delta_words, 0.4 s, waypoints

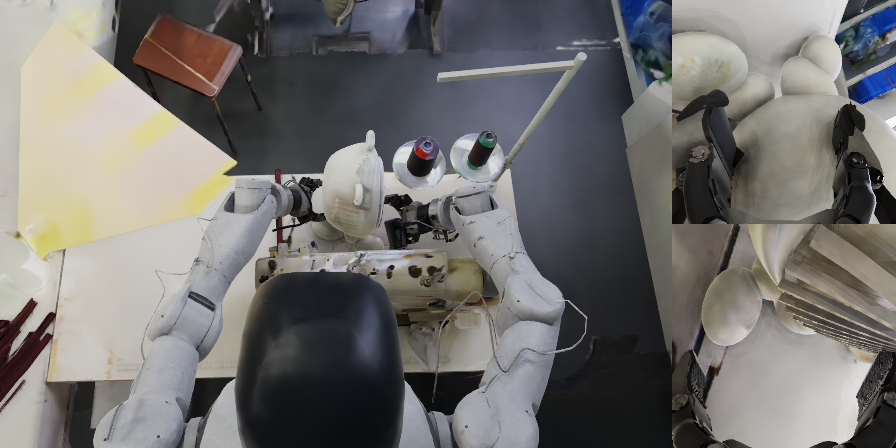R 115 1317 431, -79 61 6, -25 -40 88, 120. L -37 1309 493, 59 75 30, 5 -41 91, 72. Camera 1394, 0 95 31, 100 0 0

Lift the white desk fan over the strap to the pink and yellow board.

R left 11 up 8 near 1 tipleft 1 L right 11 up 12 tipright 1 close 1
